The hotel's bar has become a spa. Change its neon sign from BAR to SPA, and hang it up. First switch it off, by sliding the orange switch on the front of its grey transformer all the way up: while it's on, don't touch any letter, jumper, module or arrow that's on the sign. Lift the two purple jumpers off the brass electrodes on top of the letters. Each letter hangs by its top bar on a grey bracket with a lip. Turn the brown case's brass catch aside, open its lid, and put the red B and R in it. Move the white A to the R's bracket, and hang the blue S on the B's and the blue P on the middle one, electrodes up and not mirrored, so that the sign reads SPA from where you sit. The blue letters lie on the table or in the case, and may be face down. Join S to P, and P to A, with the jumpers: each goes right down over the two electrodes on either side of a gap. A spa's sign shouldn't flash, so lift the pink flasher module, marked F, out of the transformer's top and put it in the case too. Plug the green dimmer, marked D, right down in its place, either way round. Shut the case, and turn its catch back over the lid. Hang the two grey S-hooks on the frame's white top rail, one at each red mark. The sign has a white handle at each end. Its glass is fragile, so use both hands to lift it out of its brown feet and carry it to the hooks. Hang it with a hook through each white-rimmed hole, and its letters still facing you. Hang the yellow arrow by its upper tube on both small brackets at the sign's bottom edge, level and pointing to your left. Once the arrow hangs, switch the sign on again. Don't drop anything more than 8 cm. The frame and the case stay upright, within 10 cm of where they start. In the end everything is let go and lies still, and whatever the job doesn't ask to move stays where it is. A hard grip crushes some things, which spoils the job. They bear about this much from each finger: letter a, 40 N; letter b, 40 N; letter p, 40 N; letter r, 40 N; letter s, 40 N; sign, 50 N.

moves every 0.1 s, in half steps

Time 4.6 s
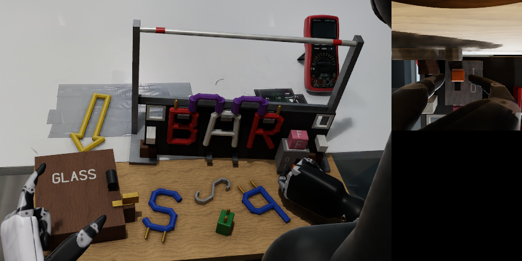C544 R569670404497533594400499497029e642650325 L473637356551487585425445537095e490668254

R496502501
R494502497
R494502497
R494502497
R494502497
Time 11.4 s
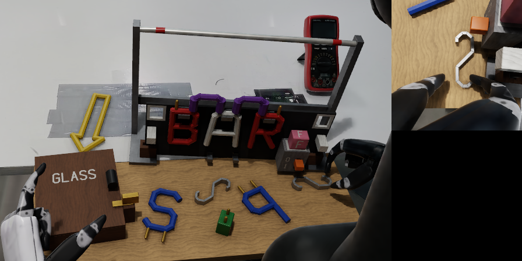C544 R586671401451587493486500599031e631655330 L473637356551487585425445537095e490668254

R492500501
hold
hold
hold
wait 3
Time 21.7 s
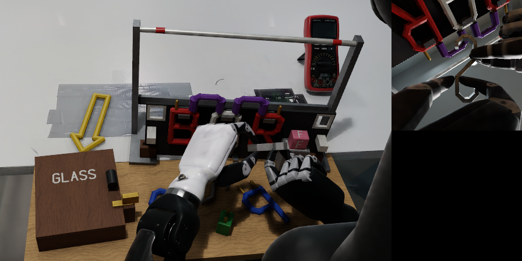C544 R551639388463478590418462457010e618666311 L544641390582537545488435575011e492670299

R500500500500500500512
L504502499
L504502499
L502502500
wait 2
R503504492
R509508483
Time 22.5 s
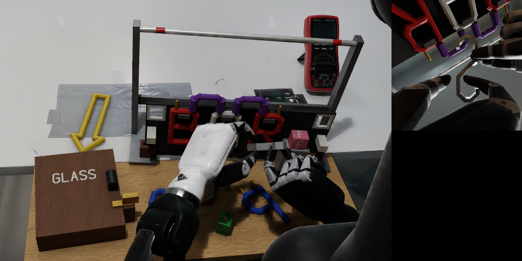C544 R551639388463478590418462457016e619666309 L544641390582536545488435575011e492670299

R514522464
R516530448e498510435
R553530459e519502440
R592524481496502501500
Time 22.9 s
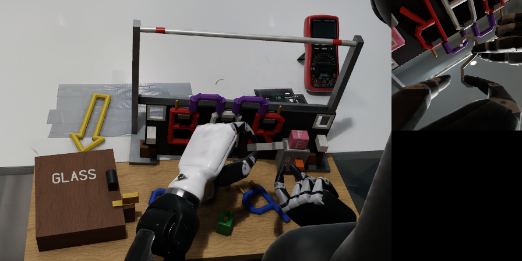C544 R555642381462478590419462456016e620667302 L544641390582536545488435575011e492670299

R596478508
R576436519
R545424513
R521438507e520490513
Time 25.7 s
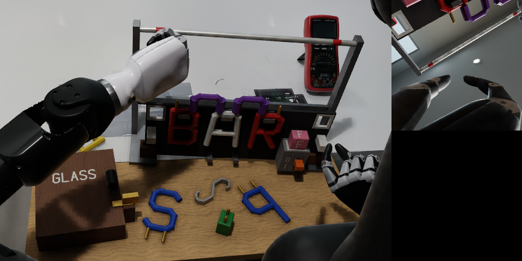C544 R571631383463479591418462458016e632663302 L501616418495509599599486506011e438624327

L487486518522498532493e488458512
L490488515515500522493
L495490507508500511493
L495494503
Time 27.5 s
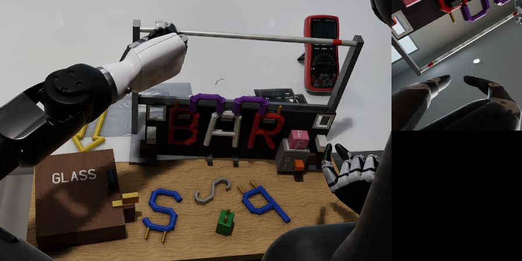C544 R571631383463479591418462458016e632663302 L499614423495500600600502505011e437617330

L508502515500500498493
L509502509
L511504510e506492511
L508502513e506490513
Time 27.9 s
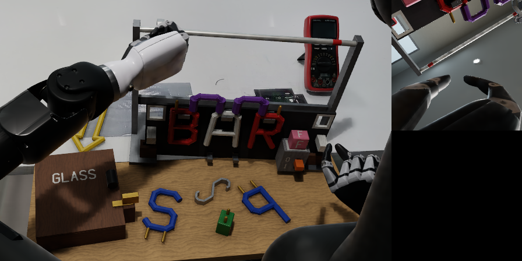C544 R571631383463479591418462458016e632663302 L500614425495500600600502505011e438616331

L504500517
L504500511
L510508503
L510514501
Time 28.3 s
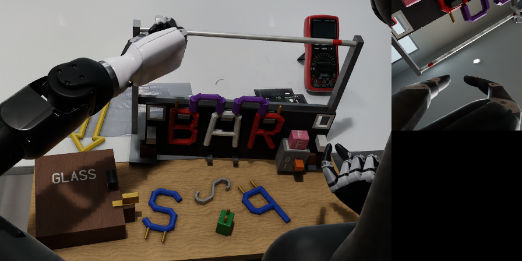C544 R571631383463479591418462458016e632663302 L499614427494499600600502506011e439616332

L508520501
L508518499
L508522499
L508522501
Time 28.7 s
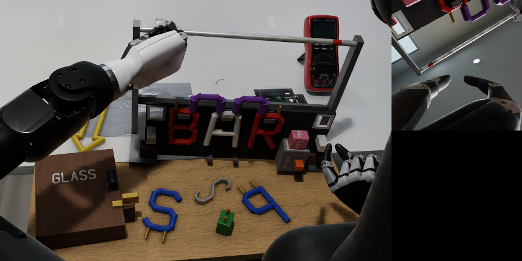C544 R571631383463479591418462458016e632663302 L499616427495499600600502505011e439617332

L508522501
L506516499
L508510499
L508508499
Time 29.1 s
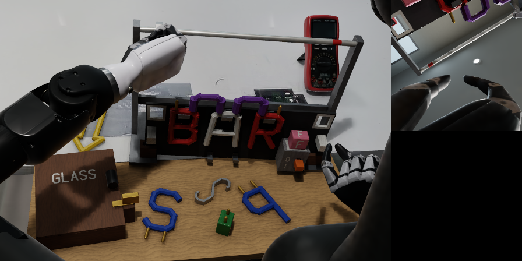C544 R571631383463479591418462458016e632663302 L499617427495499600600502505011e440617332

L508508499
L508508499
L506506499
L502504498
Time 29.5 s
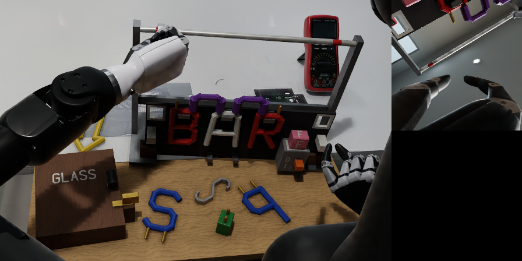C544 R571631383463479591418462458016e632663302 L500618427495500600600502505011e440618332

hold
hold
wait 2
L500498500500500500523
L500500500500500500523
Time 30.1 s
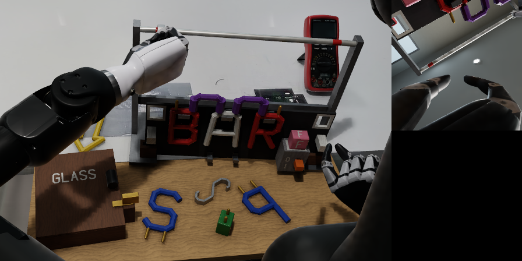C544 R571631383463479591418462458016e632663302 L500619427495500600600502505017e440618332

L500500500500500500515
L500500500500500500505
hold
hold
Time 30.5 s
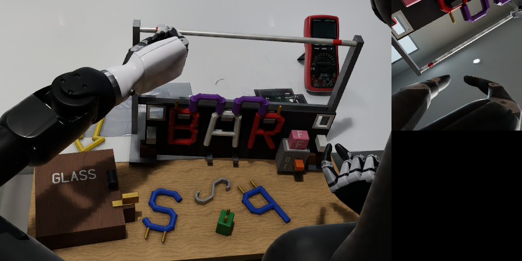C544 R571631383463479591418462458016e632663302 L500619427495500600600502505024e440618332

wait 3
L499498490
L499498480
L498500457
L490502442498496502500
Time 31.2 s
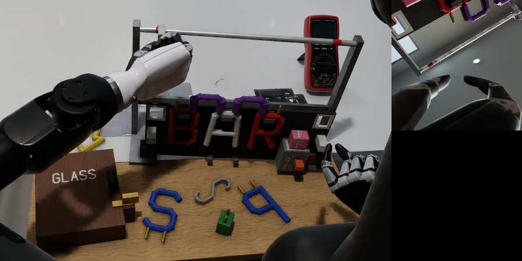C544 R571631383463479591418462458016e632663302 L502618421496499600600501504024e438619330

L500534433477490494500
L512564435456482485500
L529588429444478480500
L537598427440476479500
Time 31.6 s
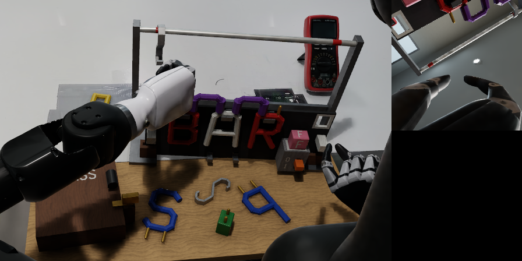C544 R571631383463479591418462458016e632663302 L504631409484532593598493520024e437622326

L553604427439478477500e526524516
L554602433439478475500e533520525
L551596443441478477500
L552590451441476477500
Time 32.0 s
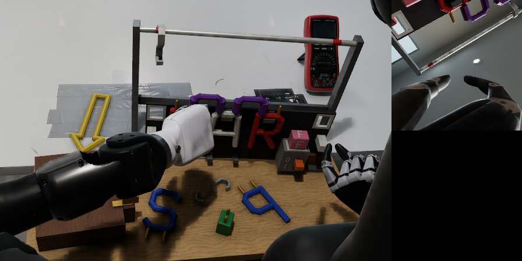C544 R571631383463479591418462458016e632663302 L513652396479572566591489540024e444628330

L551586457439476477500
L544582464439474475500e549532522
L532564474447476478500e540522518
L523552481452478483500
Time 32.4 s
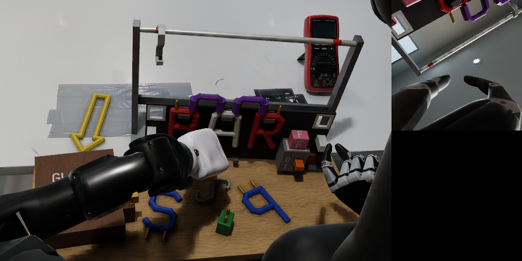C544 R571631383463479591418462458016e632663302 L521667389485595529581495558024e452635333

L516534488464484486500
L509522495475490492500
L500510498488494496500
hold
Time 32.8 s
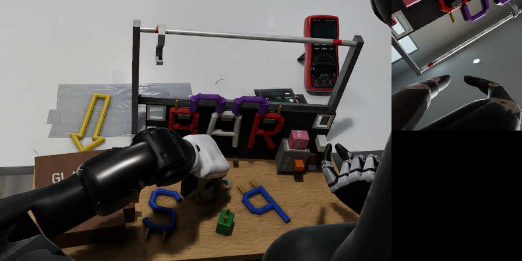C544 R571631383463479591418462458016e632663302 L523671388489598514577500563024e455636334

hold
hold
hold
L498514498498500502485
L498524500500500500485
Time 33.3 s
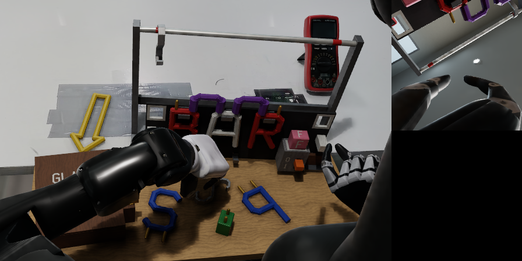C544 R571631383463479591418462458017e632663302 L523672388489599513577500564018e455637334

L500528498500502500493
L501524496
L500518498
L502512500
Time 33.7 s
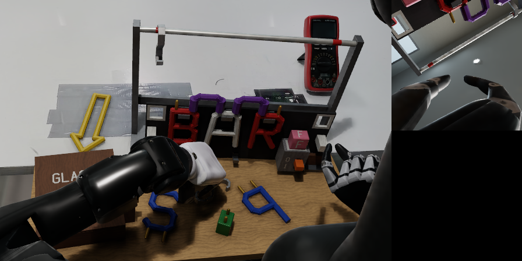C544 R571631383463479591418462458017e632663302 L522676387488599512577501564014e456638333

L502512500
L502514500
L502516500
L502514498
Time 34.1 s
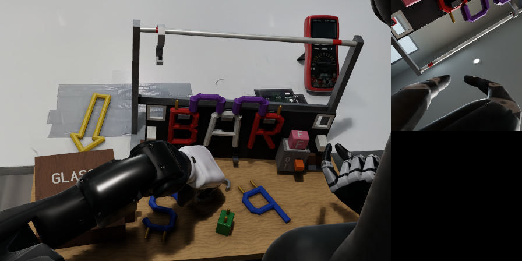C544 R571631383463479591418462458017e632663302 L522678388488599512577501564014e456639332

L502506498
hold
hold
hold
L502502500500502500487
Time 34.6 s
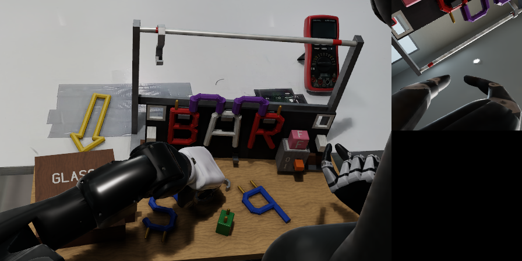C544 R571631383463479591418462458017e632663302 L522679387489599513577501564009e456639332

L502502500500500500487
hold
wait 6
R496502497490494513512 L498480500
R494504497480488525512 L498458502
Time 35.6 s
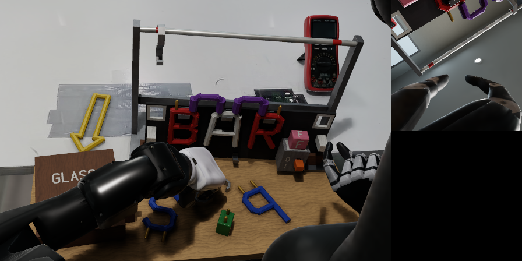C544 R571630383462480590422455457023e631663302 L523678387489599512577501563003e456639332

R488506488468480538508 L498454502490498488500
R481508481461474547500 L497458508483494479500
R478510474458470550500 L491458507470488469500
R478512472458472550500 L493454503461484460500
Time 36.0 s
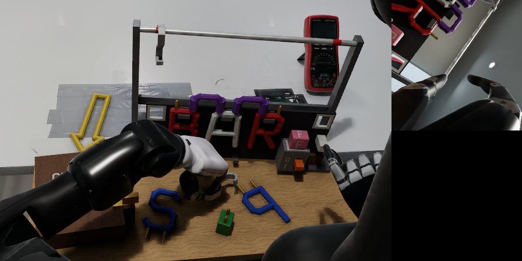C544 R568630379451489586450423461026e626665299 L525670385508599492575499566003e455637333

R476510470458472550500 L493448505460482456500
R472508468458472550500e474508468 L496448501458484455500
R470508471456472550500e472508470 L496452497456484455500
R467512475456472550500 L497456493454484457500
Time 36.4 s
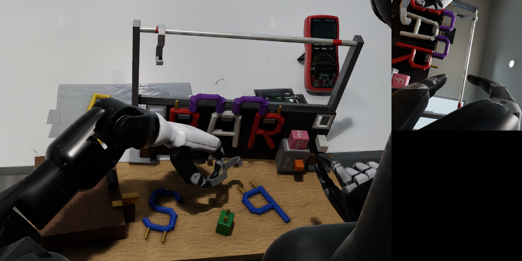C544 R564632374437493577488402482026e621667293 L527659383541584465567497574003e454637333

R464508481456472552500 L501458490454484457500
R460506486456472552500 L508458489454484455500
R460502494461474545500 L514456486454484453500
R460502500468476540500e475504506 L514458486452484452500
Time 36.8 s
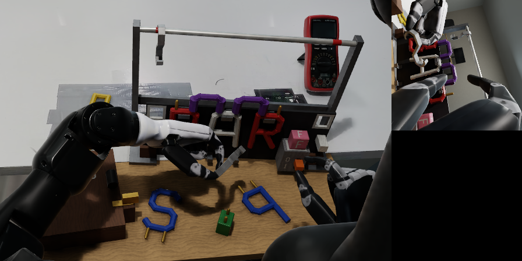C544 R557633372426490567523403511026e613668290 L529650381569551448559502581003e455641330

R469500503477484529500e490502515 L515460484452486452500
R475498506485488518500 L517460480454486453500
R489496506493494509500 L517462478455486451500e510538463
R493500503 L515462478455486451500e510538457
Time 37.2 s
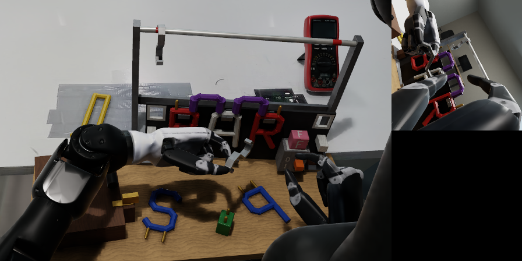C544 R554632373423487563533408522026e611668291 L532641377584505445554511584003e459649323

L513468482454486455500
R498502502e513498510 L515466480452488452500
R500500502e515498510 L517466480453486451500
L517468482455486451500e525544439
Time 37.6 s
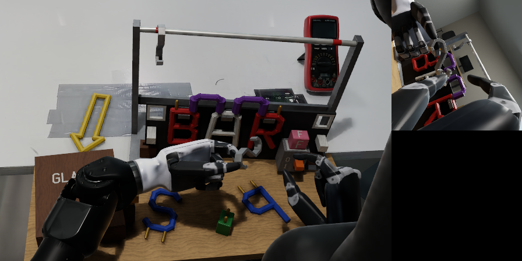C544 R553633373423487562533408523026e612668292 L535634374582460459551521583003e464658313

L515470480455486451500e521538438
L513476480454486455500
L513478480452488452500
L513478482453488451500e545536432
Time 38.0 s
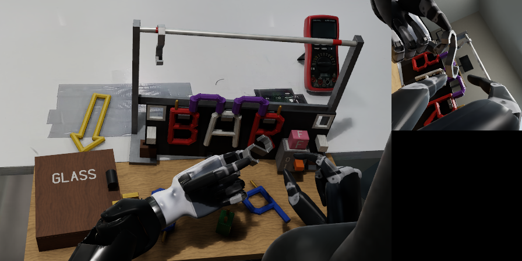C544 R553633373423487562533408523026e613668292 L537628372565425486552531579003e471665301

L512482486460488460500
L510484485465490464500
L506486489476492472500
L501490492483494479500e501504482
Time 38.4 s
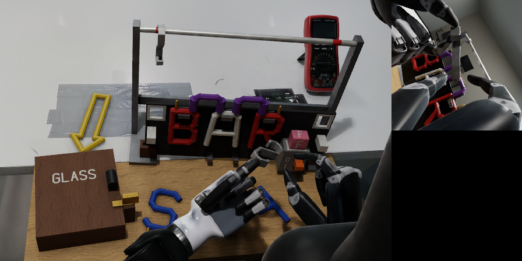C544 R553633373423487562533408523026e613668292 L539625369546411508555535575003e479670291

L498494498492496489500e482496499
Re509498505 L500502498
Re509498505 L495500503
L493498503
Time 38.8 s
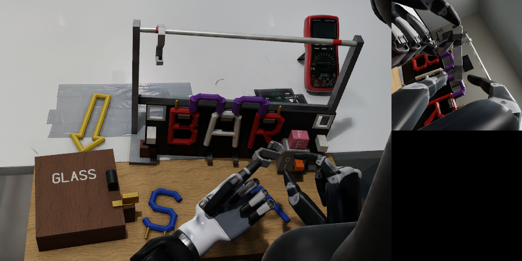C544 R553633373423488562533408523026e614668293 L540625369543410511556536575003e478670291

L494498501
L494498501
L496498501
L498498502
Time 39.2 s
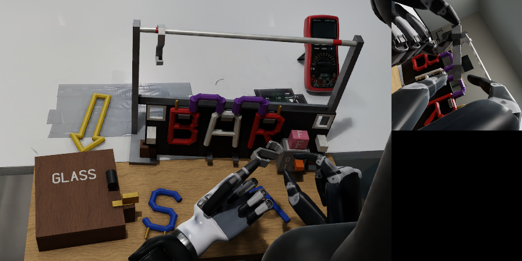C544 R553633373423488562533408523026e614668293 L539625369543411510556536575003e477670291

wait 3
R491498505
R482498510500502498500
R480496511501500496500
R480496509
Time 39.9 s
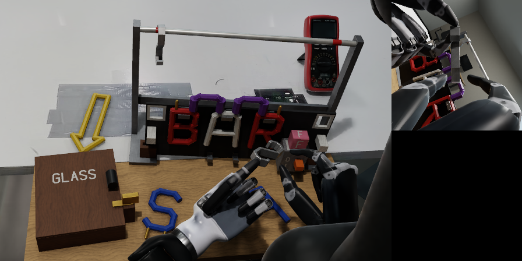C544 R552632375423487563533408522026e612668295 L539625369543411510556536575003e477670291

R487498508
R487500508
R485500508
R482500510
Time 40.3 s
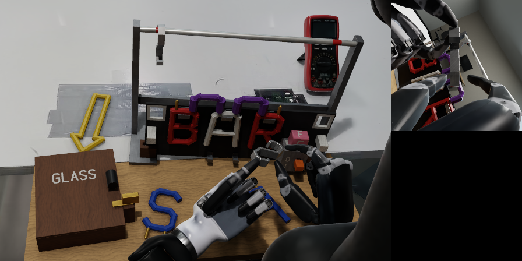C544 R550631376423487563533408522026e611669297 L539625369543411510556536575003e477670291

R485500508
R491502505
R494502501
R496502499
R496502499
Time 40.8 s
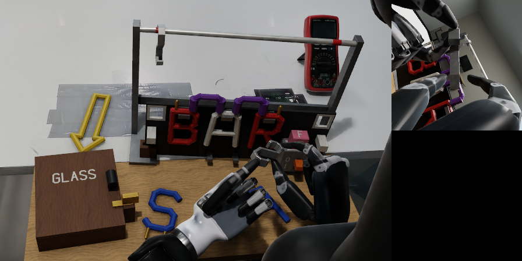C544 R549631377423487563533408522026e610669298 L539625369543411510556536575003e477670291

R496502499
hold
hold
hold
hold
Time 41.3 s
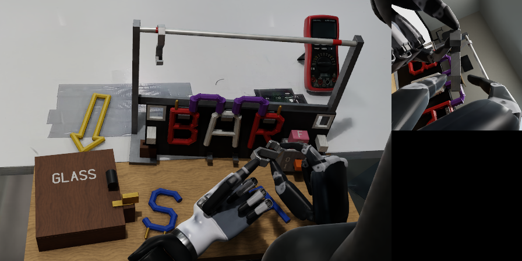C544 R548631377423488562532408522026e609669298 L539625369543411510556536575003e477670291

R500502500500500498472
R500502500498500498472
R502500500500500500493
R500502502500500500493
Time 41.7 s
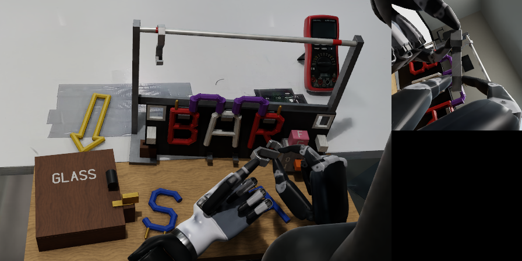C544 R548631377423489562532408522012e609669298 L539625369543411511556536575003e477670291

R500500500500500500493
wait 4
L500502500500500500520
L500502500500500502520
L500502500500500502512
L500500500500502500505
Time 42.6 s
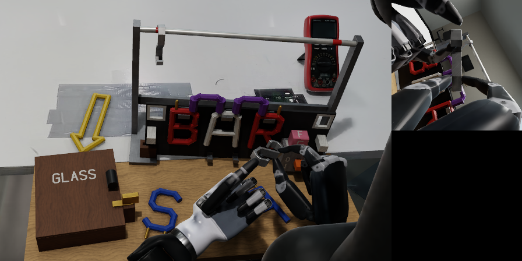C544 R548631377423489562532408522012e609669298 L539625369544411510556536575014e477669291

hold
hold
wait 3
L498510498
L494520497
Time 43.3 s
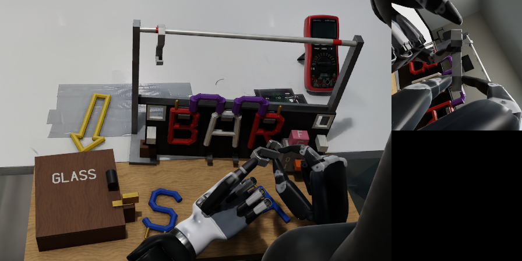C544 R548631377423489562532408522012e609669298 L538626369543410510556536575015e476669291

L485544494500498502500e465490493
L479562491e455488489
L479554491507486519500
L481530491520474531500
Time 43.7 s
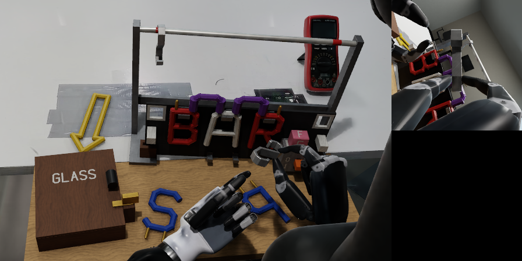C544 R548631377423489562532408522012e609669298 L536634368548413509551536578015e470668290

L479510489527466538500
L477506491528462541500
L477500491525466536500
L483500491522470532500
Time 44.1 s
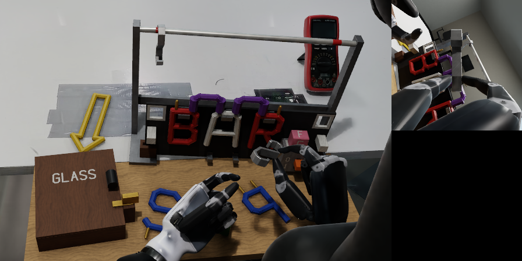C544 R548631377423489562532408522012e609669298 L532635366571430507518528594015e467667284

L489498492517480523500
L493498495510486514500
R507496507506506489493 L496500497505492507500
R512492512511510477493
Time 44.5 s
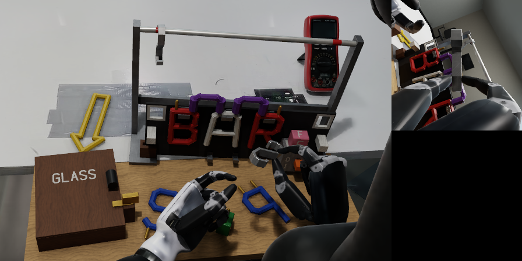C544 R548632377423490563529407521012e610669298 L531635365576436508508523597015e466667283

R521488523518514462493
R528482530524518449493
R537476540529522444493
R540472544529522440493
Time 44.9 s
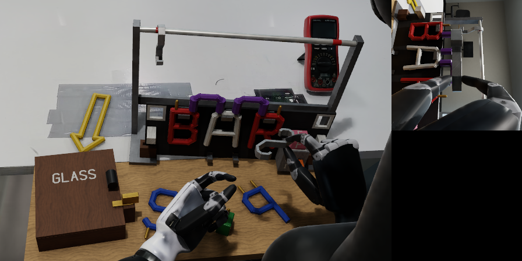C544 R553630383432508573493400504012e620666305 L531635365576436509508522597015e466667282

R545468549529522440493
R549462552531522440493 L500500502
R550462556531522438493
R548462558531522438493
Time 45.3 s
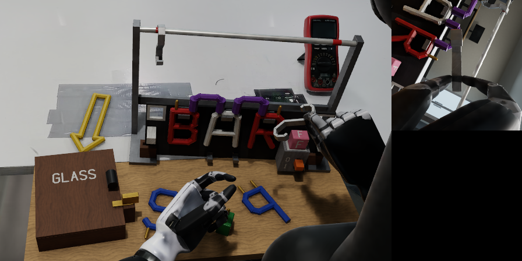C544 R561625394451518585452413491012e633658317 L531635365576436509508522597015e466667282

R547460562531520438493
R549460564530520438493
R549462566530522438493
R547464568531522438493
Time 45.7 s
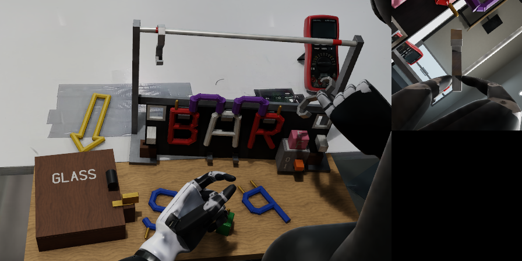C544 R570620405471518594419444486012e644647329 L531635365576436509508522597015e466667282

R540464569531522438493
R538466572530522438493
R529468563526520445493
R524470556525518453493
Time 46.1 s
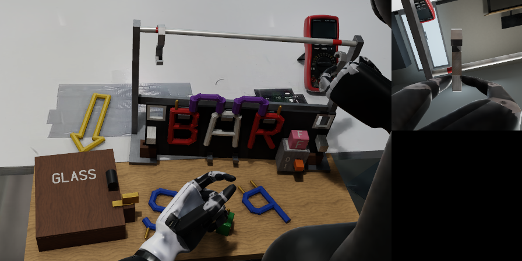C544 R576616417490508599402483492012e650635339 L531635365576436509508522597015e466667282

R512478540517512466493e516438541
R510484530512510475493e515442533
R508482517508504487493
R505484509505502497493
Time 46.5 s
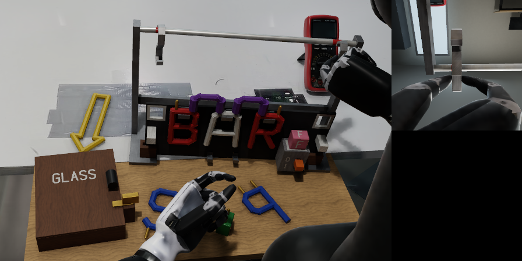C544 R577615422496503600400498496012e652627344 L531635365576436509508522597015e466667282

R502492502
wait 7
R499500506
R498500512502498502493
R496500514
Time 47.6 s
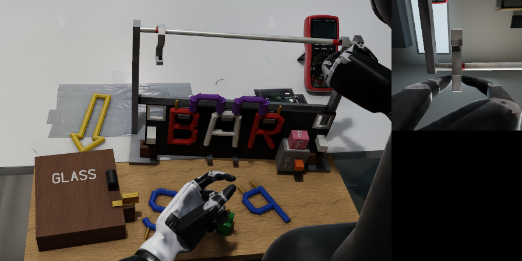C544 R578614424497501600400497497012e651626345 L531635365576436509508522597015e466667282

R494500513e500484512
R492500513e500480514
R496496516
R500494512
